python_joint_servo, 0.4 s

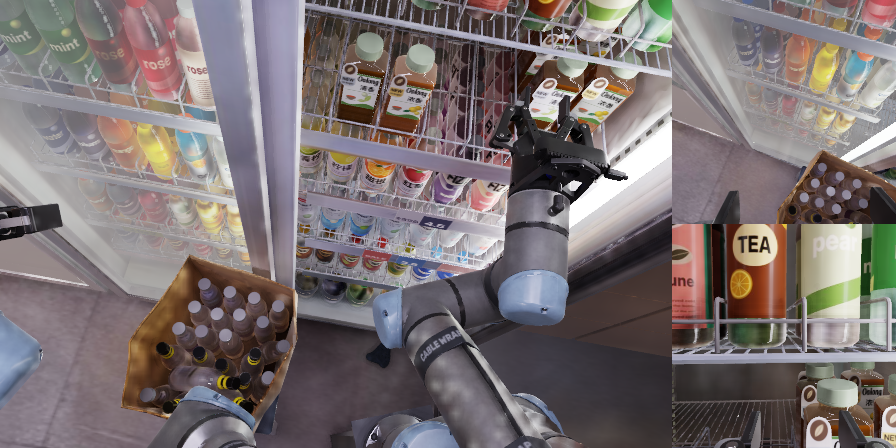R joints -86 -74 -143 39 63 -1, 449 -443 173, 92 -40 4, -40 -92 0, 55. L joints -44 -54 -110 -85 69 41, 379 278 139, 49 -1 -87, 1 -100 1, 88. Camera 85 -12 695, 38 -16 -91, -19 -98 9
right.servo_j([-1.503, -1.298, -2.488, 0.686, 1.096, -0.025])
right.gripper.move(0.055)
left.servo_j([-0.767, -0.939, -1.928, -1.483, 1.208, 0.717])
left.gripper.move(0.088)

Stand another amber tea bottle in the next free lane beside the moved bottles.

right.servo_j([-1.625, -1.303, -2.464, 0.642, 1.229, -0.015])
